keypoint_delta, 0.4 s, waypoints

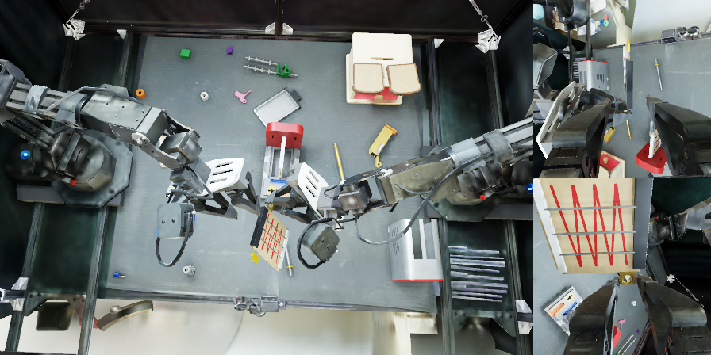R 9 741 149, -81 59 -2, -54 -72 44, 18. L -41 676 122, 53 73 -43, -82 58 -2, 38. Camera 1035, -1 97 26, 100 1 0

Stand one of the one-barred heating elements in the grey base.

R500496502489485509508510494 L499501499496503498504498498
